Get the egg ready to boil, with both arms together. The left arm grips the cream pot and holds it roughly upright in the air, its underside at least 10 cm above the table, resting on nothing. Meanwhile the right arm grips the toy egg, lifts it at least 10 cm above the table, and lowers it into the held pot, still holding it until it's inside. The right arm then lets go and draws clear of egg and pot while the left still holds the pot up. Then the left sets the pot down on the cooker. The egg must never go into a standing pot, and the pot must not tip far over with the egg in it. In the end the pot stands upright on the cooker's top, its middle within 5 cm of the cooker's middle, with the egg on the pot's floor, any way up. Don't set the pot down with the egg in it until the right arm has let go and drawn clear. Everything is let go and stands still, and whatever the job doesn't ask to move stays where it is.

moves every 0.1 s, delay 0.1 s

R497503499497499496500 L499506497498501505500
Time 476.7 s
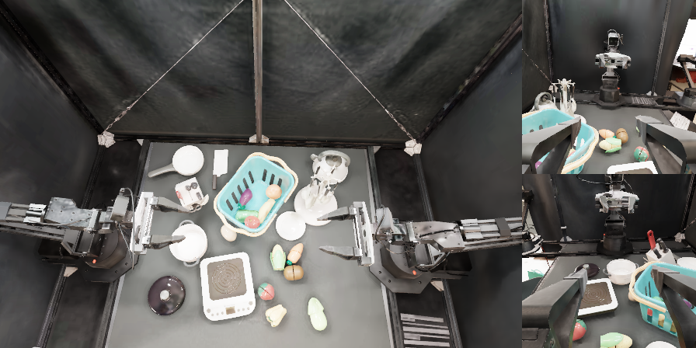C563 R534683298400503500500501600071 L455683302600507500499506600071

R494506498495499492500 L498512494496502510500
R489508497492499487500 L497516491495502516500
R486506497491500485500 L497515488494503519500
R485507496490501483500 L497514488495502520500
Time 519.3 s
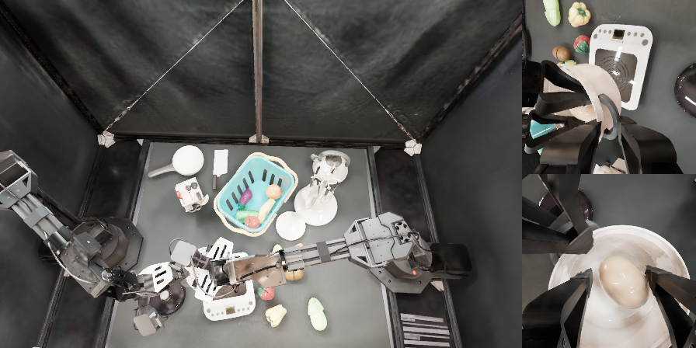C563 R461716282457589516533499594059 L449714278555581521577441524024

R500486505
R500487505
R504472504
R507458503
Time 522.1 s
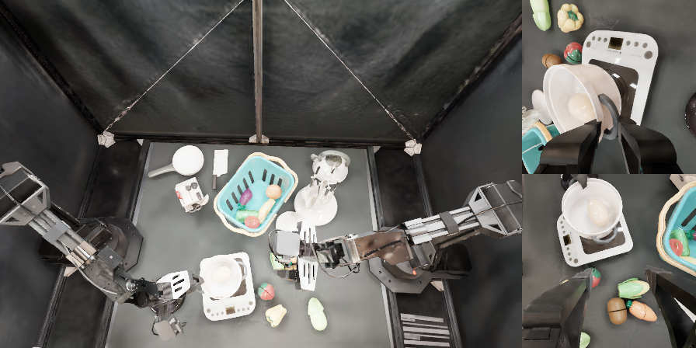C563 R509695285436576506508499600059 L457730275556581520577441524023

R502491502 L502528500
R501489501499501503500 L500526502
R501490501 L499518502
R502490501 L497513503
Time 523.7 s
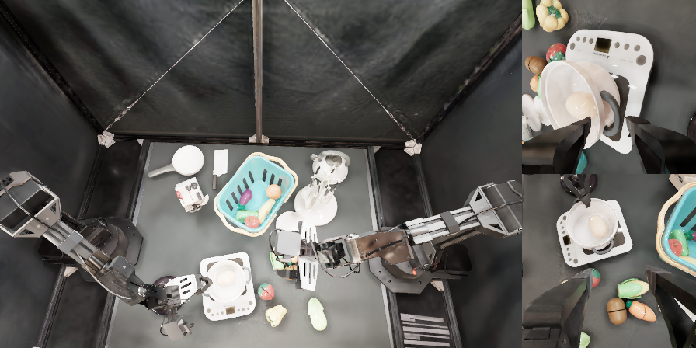C563 R509695285435576506508499600059 L458738275555581521577441524048

R501492500 L481476493
R501492500 L484477493
R501493501 L488480493
R501493501 L492486495
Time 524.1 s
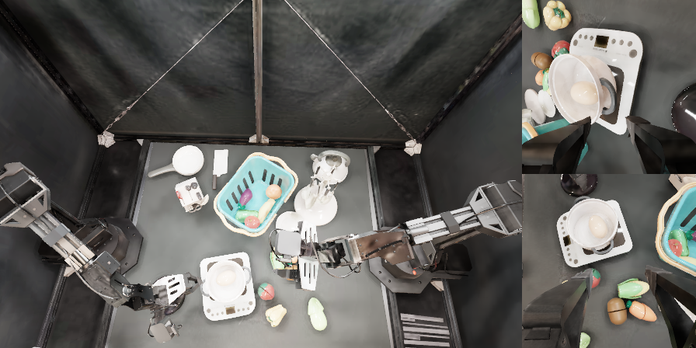C563 R509694285435576506508499600059 L451730274554581522578442524048

R500494501 L494489495
R500495501 L494489495
R500496501 L494489495
R500495501 L495489495
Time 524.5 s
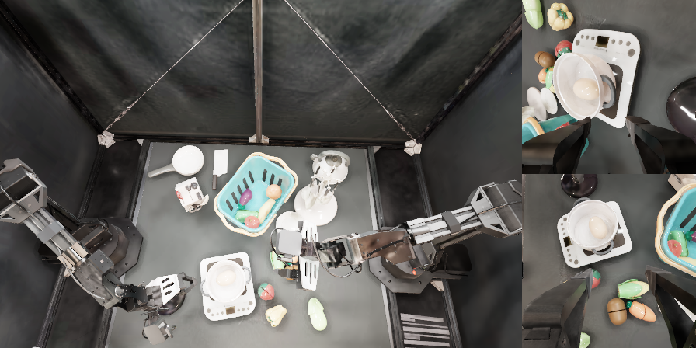C563 R509694285435575506508499600059 L450728274554581522578442524048

R500496501 L495490495
R500497500 L495490495
R500497500 L496491495
R500498501 L497493495
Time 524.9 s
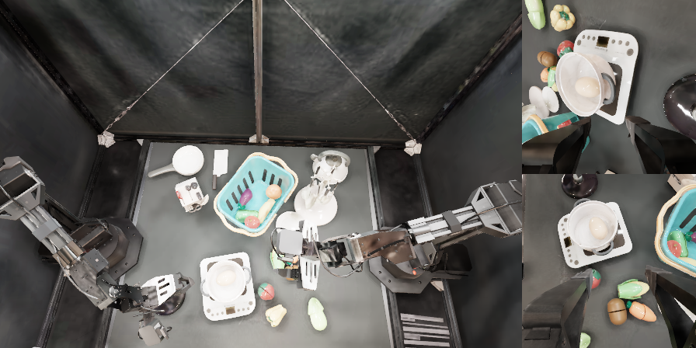C563 R510694285434575506509499600059 L448725273554581522578442524048

L499496496
L499497496
R499498500 L500497497
L500497497
L500497497
L500497497
L500497497
L499498497
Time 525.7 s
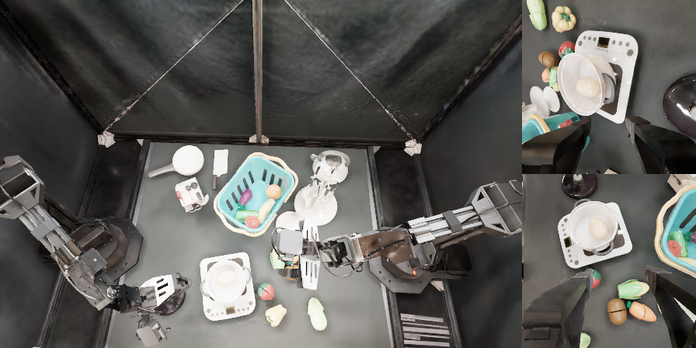C563 R510694285434575506509499600059 L448724273555581522577441524048

L499499498
hold
hold
hold
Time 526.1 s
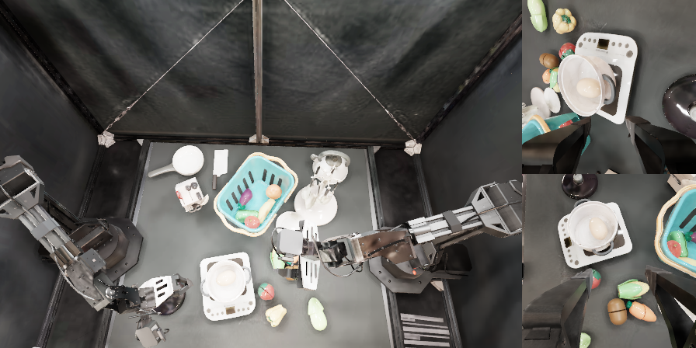C563 R510693285434575506509499600059 L448724272555581521577441524048

hold
hold
hold
hold
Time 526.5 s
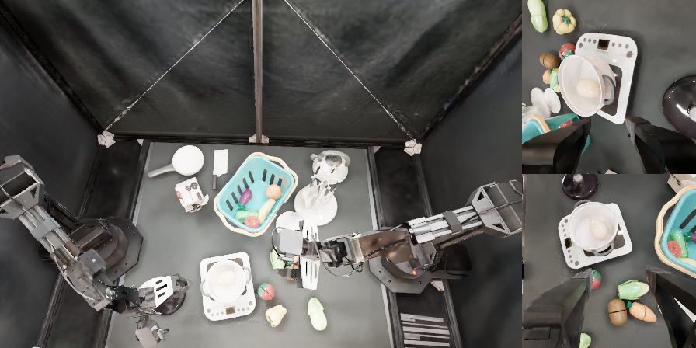C563 R509693285434575506509499600059 L447724272555581521577441523048

hold
hold
hold
hold
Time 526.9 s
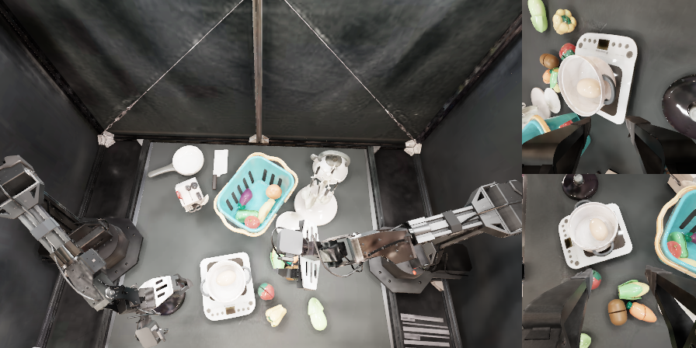C563 R509693285434575506509499600059 L447724272555581521577441523048

hold
hold
hold
hold
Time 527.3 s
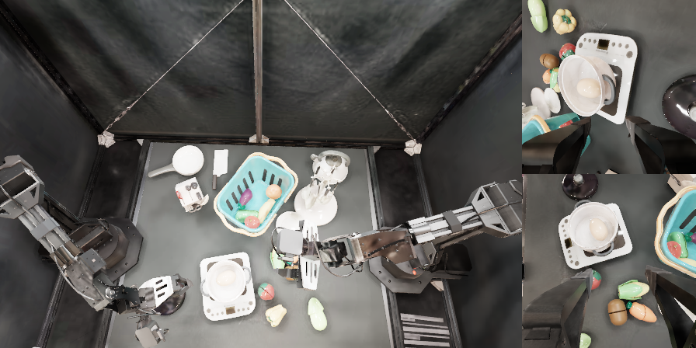C563 R509693285434575506509499600059 L447724272555581521577441523048

done
